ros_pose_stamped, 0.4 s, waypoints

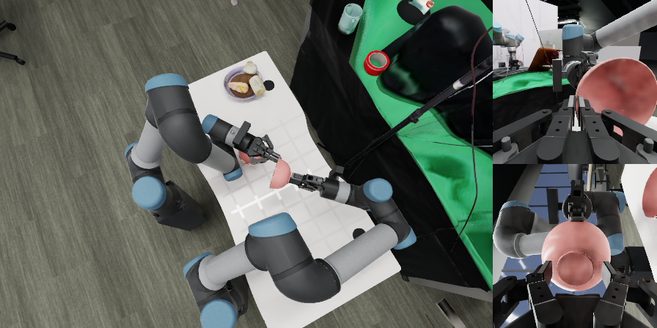R 473 -2 254, -65 76 3, -3 1 -100, 60. L 463 97 256, 48 -87 -1, -87 -48 2, 4. Camera 208 -111 1267, 14 23 -96, 84 -54 -1
right_pose: {position: {x: 0.4727, y: -0.0024, z: 0.2537}, orientation: {x: -0.656, y: -0.239, z: 0.254, w: 0.669}}
right_gripper: {position: 0.0600}
left_pose: {position: {x: 0.4627, y: 0.0969, z: 0.2556}, orientation: {x: 0.618, y: -0.354, z: 0.600, w: 0.364}}
left_gripper: {position: 0.0041}

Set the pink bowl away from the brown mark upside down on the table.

right_pose: {position: {x: 0.4679, y: 0.0020, z: 0.2567}, orientation: {x: -0.657, y: -0.243, z: 0.253, w: 0.668}}
right_gripper: {position: 0.0601}
left_pose: {position: {x: 0.4626, y: 0.0970, z: 0.2567}, orientation: {x: 0.617, y: -0.354, z: 0.601, w: 0.363}}
left_gripper: {position: 0.0003}
